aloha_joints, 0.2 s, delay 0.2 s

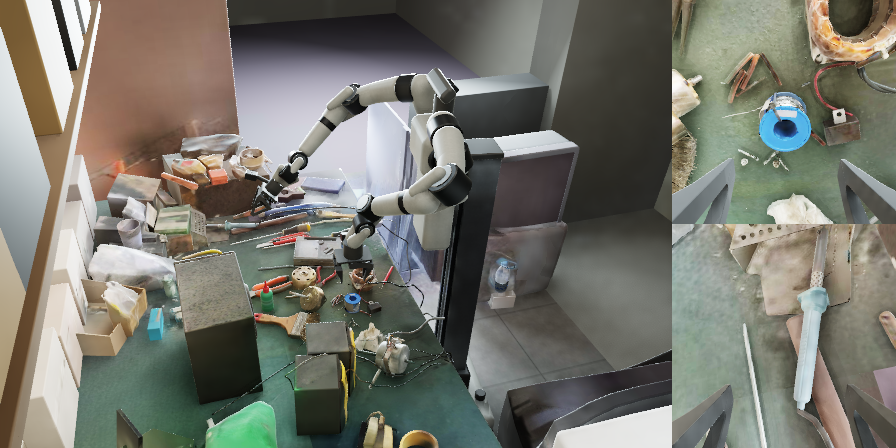R joints -67 35 -94 -67 114 0 12, 571 -203 99, 69 13 -72, -1 -98 -19, 69. L joints -68 75 -94 -130 7 46 -42, 275 227 112, 0 0 -100, -100 -5 0, 64. Camera 461 1584 1244, -8 -82 -56, -99 10 0
[-1.191, 1.311, -1.637, -2.275, 0.114, 0.797, -0.725, 0.71, -1.163, 0.603, -1.633, -1.171, 1.995, -0.005, 0.207, 0.76]

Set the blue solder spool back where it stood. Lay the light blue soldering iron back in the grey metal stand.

[-1.200, 1.307, -1.650, -2.269, 0.113, 0.792, -0.718, 0.72, -1.189, 0.607, -1.684, -1.172, 2.023, -0.021, 0.191, 0.77]
